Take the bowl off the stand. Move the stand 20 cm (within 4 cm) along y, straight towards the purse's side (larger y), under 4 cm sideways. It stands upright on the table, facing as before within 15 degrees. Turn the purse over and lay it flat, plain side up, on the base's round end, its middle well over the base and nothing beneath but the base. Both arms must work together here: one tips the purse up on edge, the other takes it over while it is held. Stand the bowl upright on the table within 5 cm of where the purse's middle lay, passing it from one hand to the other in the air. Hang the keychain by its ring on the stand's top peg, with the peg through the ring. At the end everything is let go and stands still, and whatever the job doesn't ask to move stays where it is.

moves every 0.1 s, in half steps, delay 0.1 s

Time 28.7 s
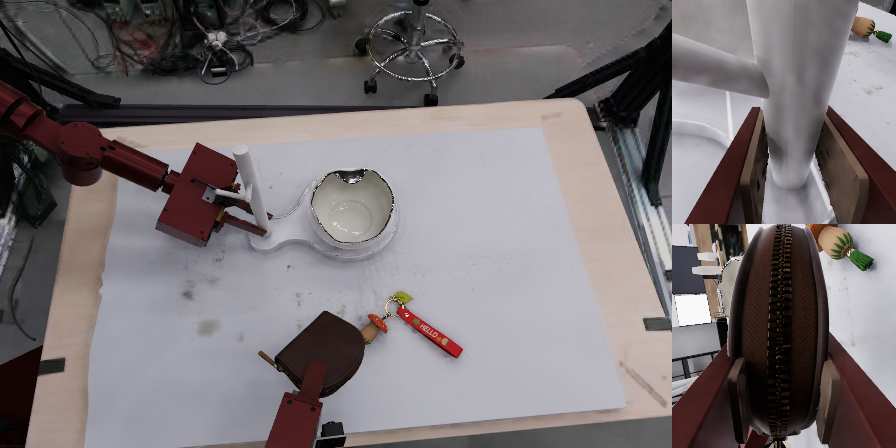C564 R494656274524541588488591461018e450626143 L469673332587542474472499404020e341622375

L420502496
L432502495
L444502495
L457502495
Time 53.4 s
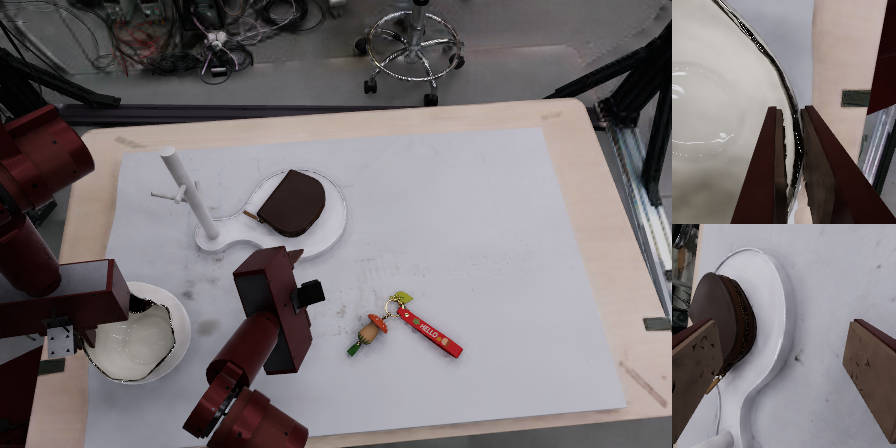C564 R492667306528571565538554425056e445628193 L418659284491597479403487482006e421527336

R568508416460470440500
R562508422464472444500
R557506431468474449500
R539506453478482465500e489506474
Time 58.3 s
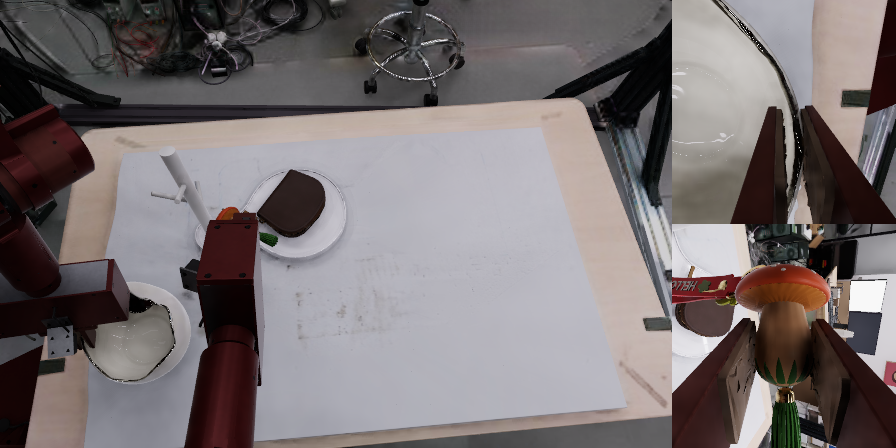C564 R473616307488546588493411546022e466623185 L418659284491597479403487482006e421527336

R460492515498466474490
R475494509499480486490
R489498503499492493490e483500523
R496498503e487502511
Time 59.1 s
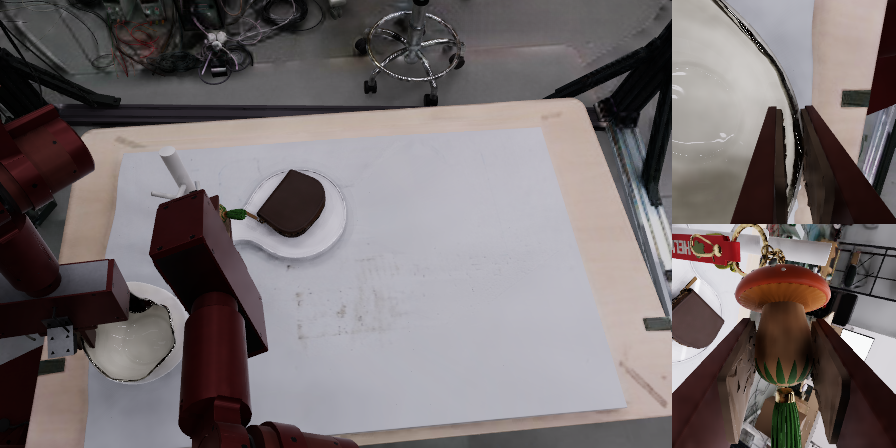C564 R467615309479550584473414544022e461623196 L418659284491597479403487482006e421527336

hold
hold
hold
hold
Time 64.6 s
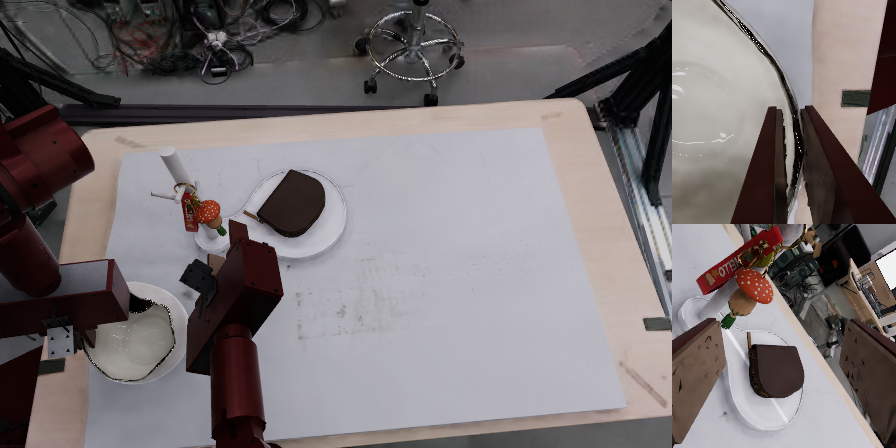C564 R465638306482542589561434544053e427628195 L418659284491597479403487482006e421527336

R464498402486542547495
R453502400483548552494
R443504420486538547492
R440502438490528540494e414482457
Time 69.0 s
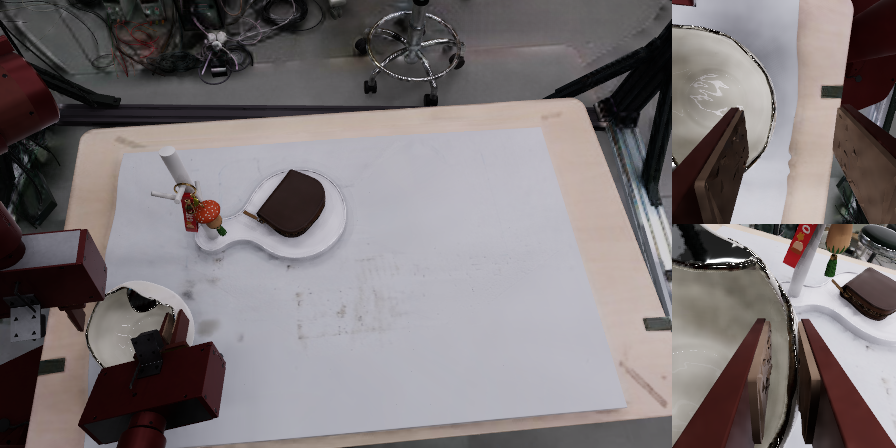C564 R448656290494549587596479519009e402627177 L419639285491597478402487483037e416512343

L504480502
L500496500e502504510
Le502508508
hold
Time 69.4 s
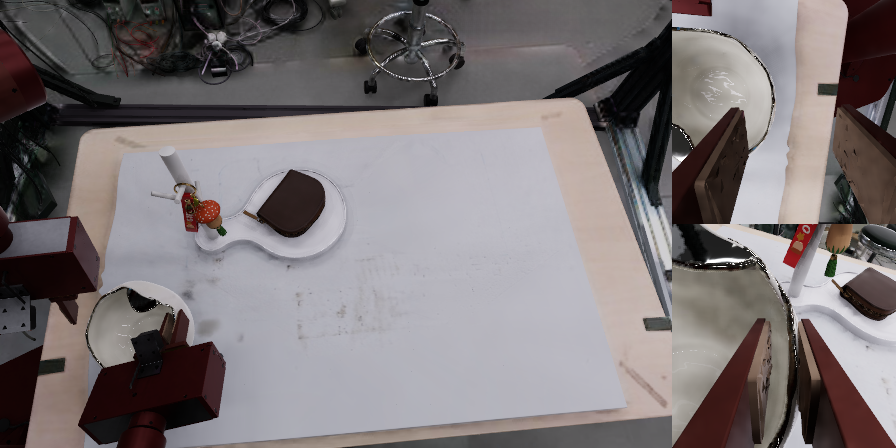C564 R448656290494549587596479519009e402627177 L419636286491597479403487482037e414508345

hold
hold
R512500502
R526502502
R547506505
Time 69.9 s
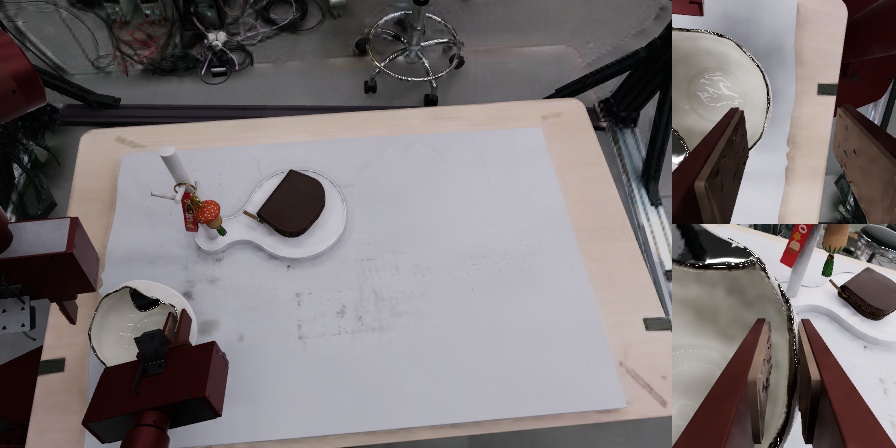C564 R451656291494549587596479518009e405628178 L419636286491597479403487482037e415509345

R564508507
R573508507e570514513
R575506508e572512514
R575506508
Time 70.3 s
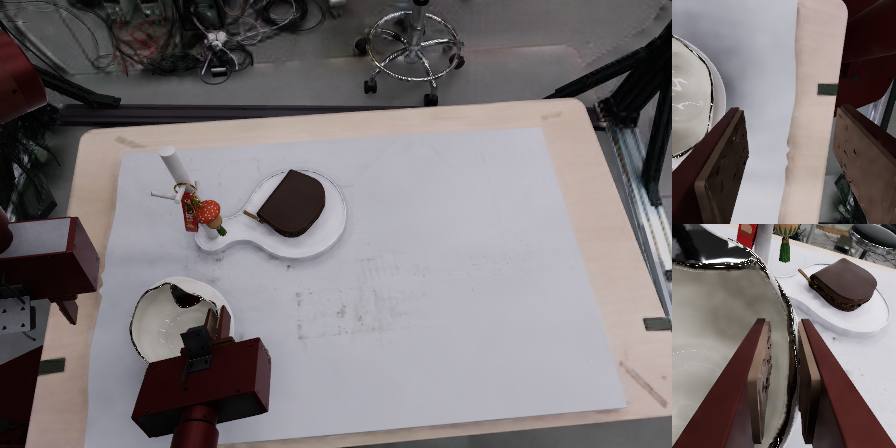C564 R465658292495549587596479518009e417630181 L419636286491597479403487482037e415509345

R572506509
R572506509
R575506508
R575506508503500499491
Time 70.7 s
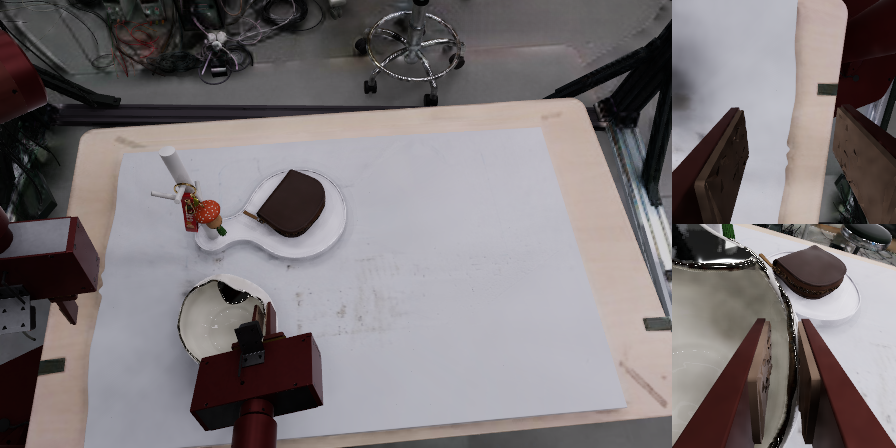C564 R480659294494549587596479518009e430631185 L419636286491597479403487482037e415509345

R572506509
R572506509
R572504509
R555502507
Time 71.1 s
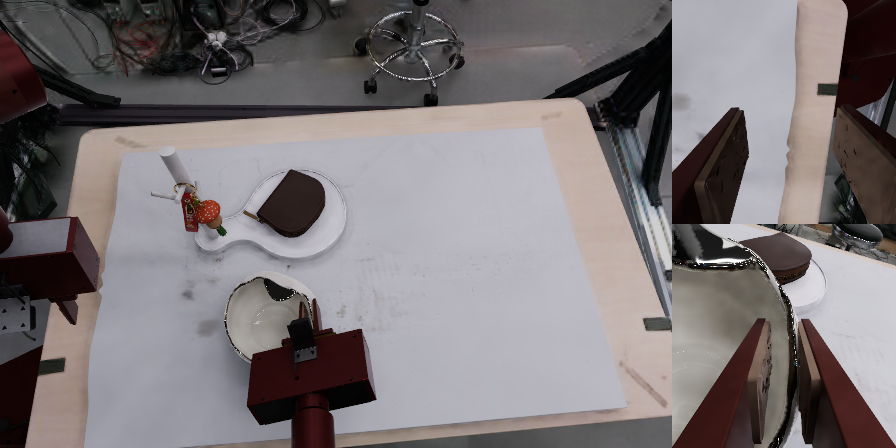C564 R495661296494548587596479518009e441629189 L419636286491597479403487482037e415509345

R538502505
R520500501
R506498501
hold
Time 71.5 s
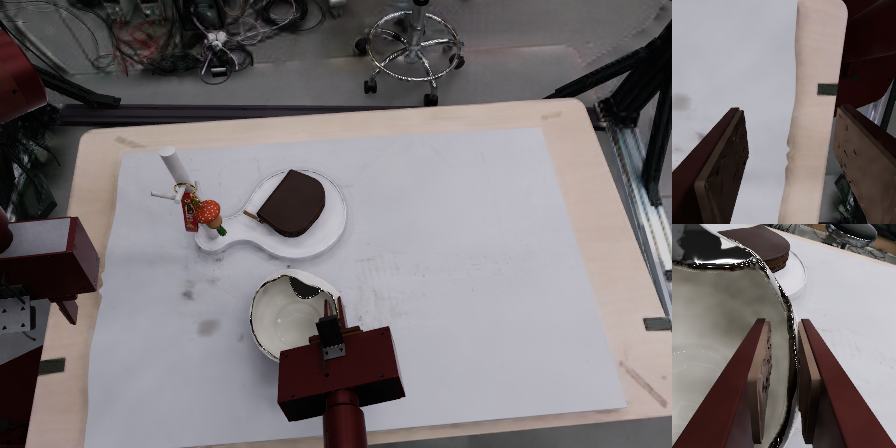C564 R500662297495548587596479518009e446628190 L419636286491597479403487482037e415509345

hold
R500502500
R500504500
R500506500
R500506500
R500504500
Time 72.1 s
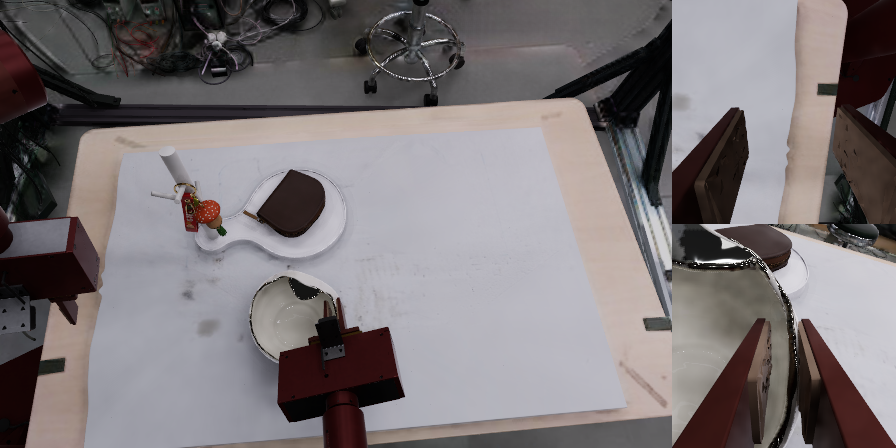C564 R500663296494548587596479518009e446628190 L419636286491597479403487482037e415509345

R500504500
R500504500
R500504500
R500504500
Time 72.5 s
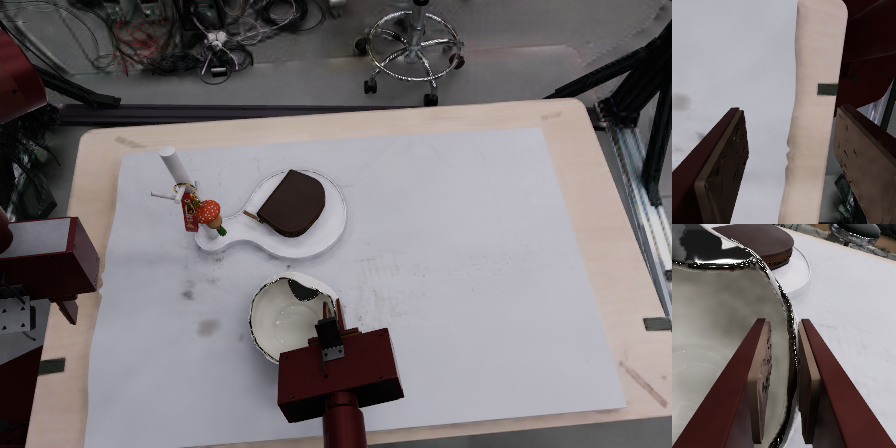C564 R500663296494549587596479518009e446628191 L419636286491597479403487482037e415509345

R500506500e492498511
R500506500e491498513
R497504501
R498504499
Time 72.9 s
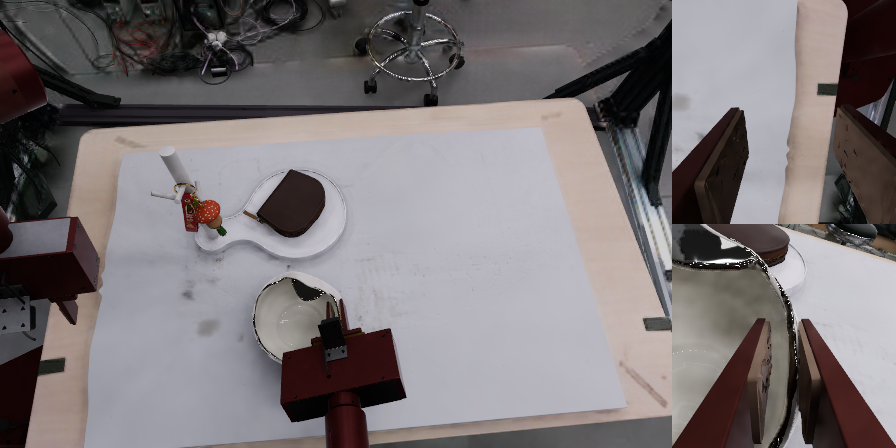C564 R501664297495548587596478518010e446628192 L419636286491597479403487482037e415509345

R500506500
R500506500
R500504500
R500504500
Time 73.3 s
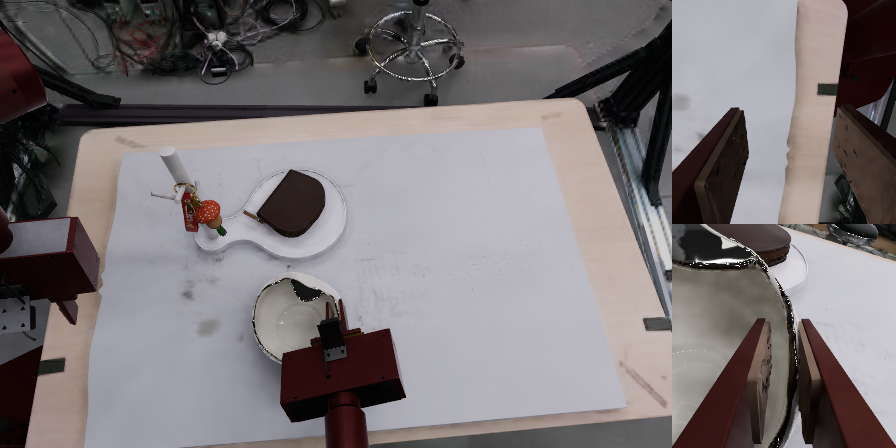C564 R500664297495548587596478518010e446628192 L419636286491597479403487482037e415509345

R500506500
R500506500
R500500500
hold
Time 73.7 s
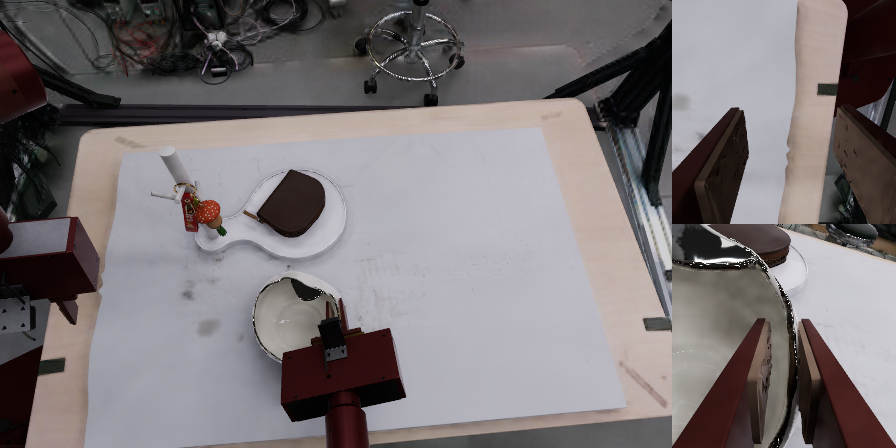C564 R500664297494548588596479518010e446628192 L419636286491597479403487482037e415509345

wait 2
R500504500500500500515
R500502500500500500515
R500500500500500500506
hold
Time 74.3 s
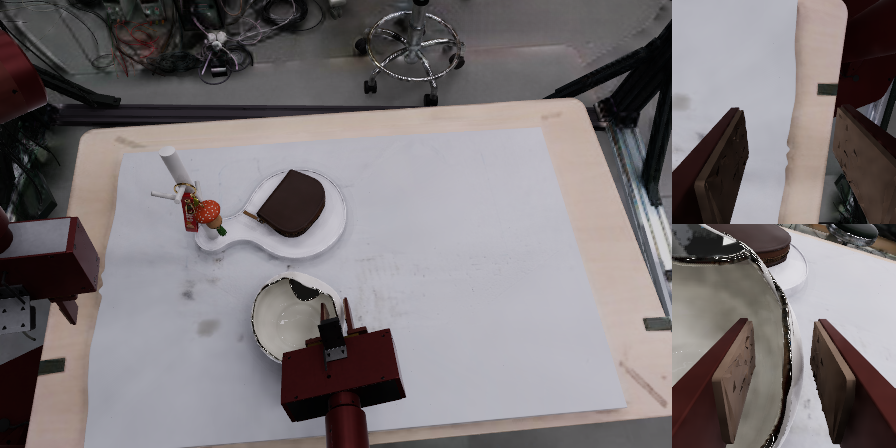C564 R500665297494548588596479518025e446628192 L419636286491597479403487482037e415509345

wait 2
R501490494
R499482488
R501468478500500500510
R503454470500500500510
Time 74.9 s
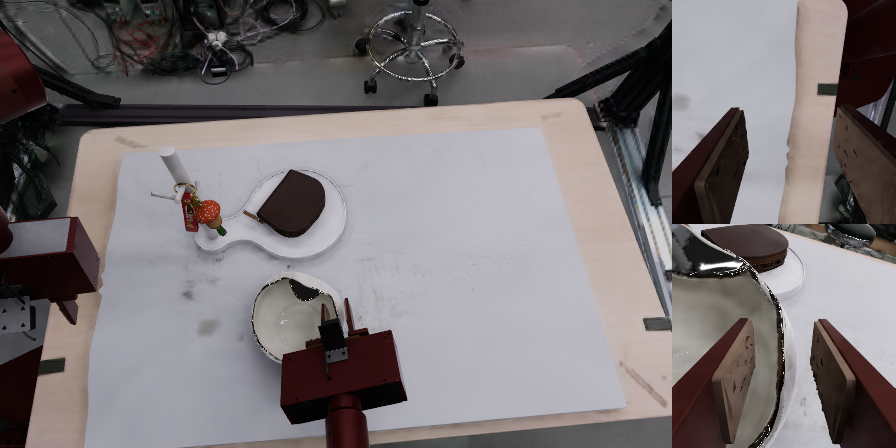C564 R501661295495547588596479517031e445628190 L419636286491597479403487482037e415509345

R504440459500500500505
R503432452
R502434454
R503436456
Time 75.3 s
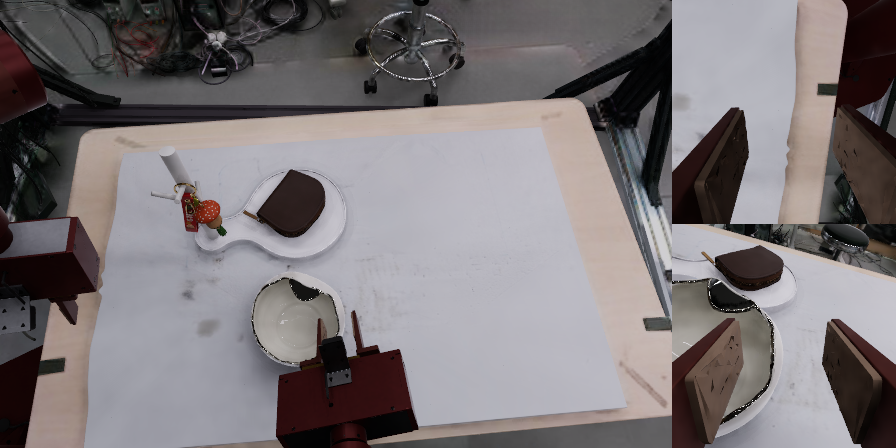C564 R501647286495548588596479517036e446629185 L419636286491597479403487482037e415509345

R503456470
R503474481
R500488491
R499496497e495500509
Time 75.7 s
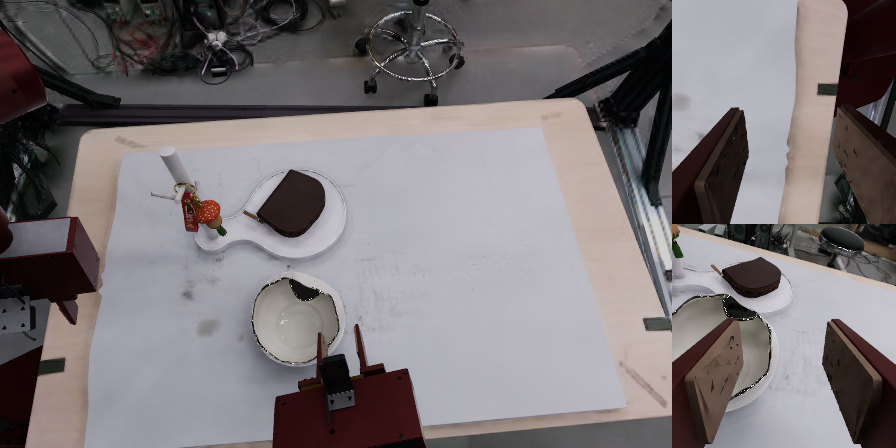C564 R502640281495548588596479517036e447629183 L419636286491597479403487482037e415509345

Re494500511
hold
hold
hold
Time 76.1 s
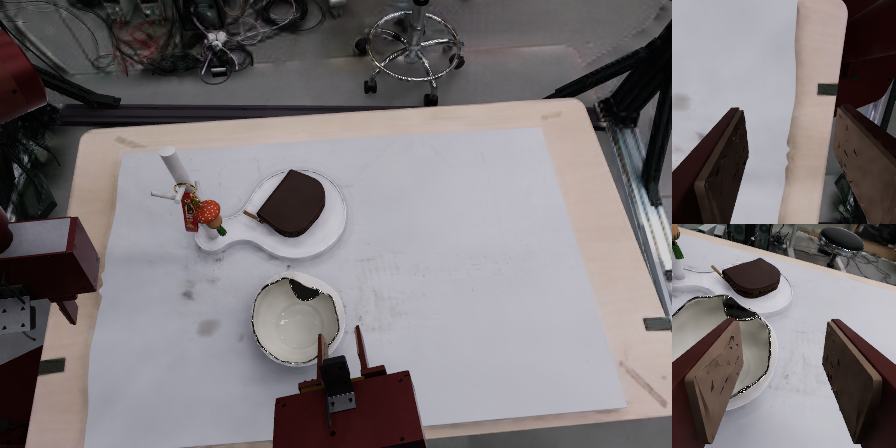C564 R502640281495548588596479517036e447629184 L419636286491597479403487482037e415509345

hold
hold
hold
hold
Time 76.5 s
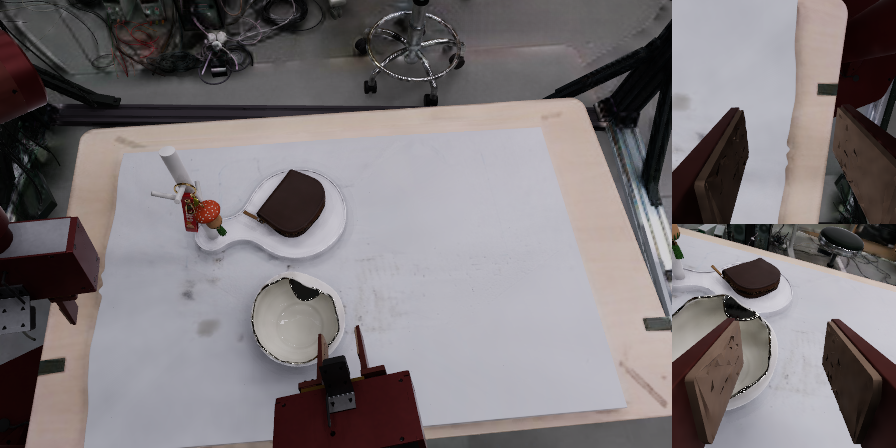C564 R502640281495548588596479517036e447629184 L419636286491597479403487482037e415509345

hold
hold
hold
hold
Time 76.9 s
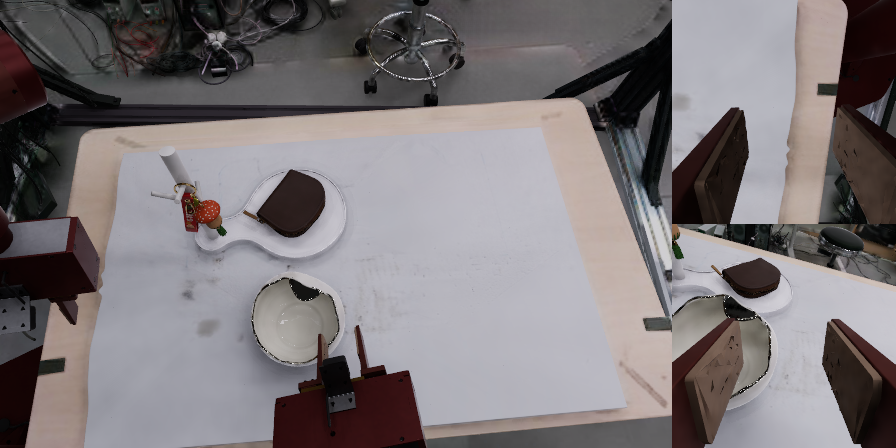C564 R502640281495548588596479517036e447629184 L419636286491597479403487482037e415509345

hold
hold
hold
hold
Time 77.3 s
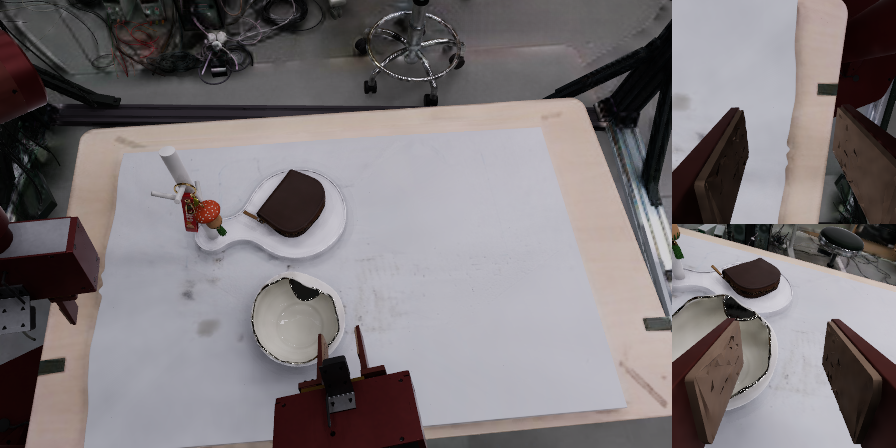C564 R502640281495548588596479517036e447629184 L419636286491597479403487482037e415509345

done
